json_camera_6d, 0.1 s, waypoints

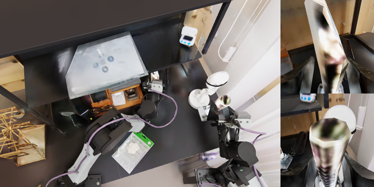R 301 37 717, -1 -97 24, 100 0 3, 39. L 67 -76 899, 10 -96 25, 99 9 -5, 51. Camera 907, -2 -44 -90
{"right": {"position": [0.301, 0.037, 0.717], "rotation": [0.028, -0.243, -0.970, 1.000, 0.001, 0.028], "gripper": 0.039}, "left": {"position": [0.067, -0.076, 0.899], "rotation": [-0.024, -0.256, -0.966, 0.994, 0.093, -0.050], "gripper": 0.051}}

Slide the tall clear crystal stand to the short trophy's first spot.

{"right": {"position": [0.301, 0.037, 0.717], "rotation": [0.022, -0.250, -0.968, 1.000, 0.005, 0.021], "gripper": 0.000}, "left": {"position": [0.069, -0.076, 0.899], "rotation": [-0.020, -0.266, -0.964, 0.994, 0.094, -0.046], "gripper": 0.000}}
